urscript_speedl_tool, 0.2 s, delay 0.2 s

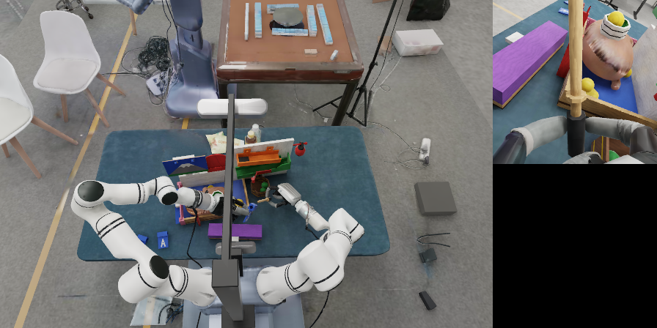R 94 1182 537, -87 48 -11, -31 -36 88, 15, tips 3 99 117, -12 114 148, -15 79 83, -30 81 74, -49 81 77. L 4 975 393, 96 -16 -23, 24 87 43, 43, tips 6 88 128, 26 126 147, 27 71 84, 38 80 72, 51 86 60. Camera 1290, 0 85 52, 100 0 0

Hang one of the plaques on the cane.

speedl(in_tool([0.000, 0.000, 0.000, 0.00, 0.00, 0.00]), a=5) # right
rq_move(255) # right
set_thumb([0.000, 0.000, 0.000]) # right
set_index([0.000, 0.000, 0.000]) # right
set_middle([0.000, 0.000, 0.000]) # right
set_ring([0.000, 0.000, 0.000]) # right
set_little([0.000, 0.000, 0.000]) # right
speedl(in_tool([0.000, 0.030, 0.004, 0.00, 0.00, 0.00]), a=5) # left
rq_move(255) # left
set_thumb([0.000, 0.000, 0.000]) # left
set_index([0.000, 0.000, 0.000]) # left
set_middle([0.000, 0.000, 0.000]) # left
set_ring([0.000, 0.000, 0.000]) # left
set_little([0.000, 0.000, 0.000]) # left
